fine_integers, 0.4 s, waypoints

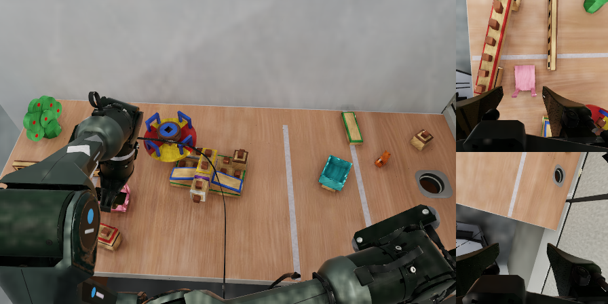R 58 -319 143, 14 -45 -88, 28 -84 47, 85. L 243 216 79, 1 27 -96, 100 -1 1, 73. Camera -112 -31 712, 58 3 -81, 6 -100 0
5817,-31929,14322,26205,4233,970,8536,24250,21635,7910,-20931,-20641,-2954,7314

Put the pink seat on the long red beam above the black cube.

5832,-31921,14342,26203,4233,972,8602,24345,21947,2291,-20520,-21006,-2631,7388
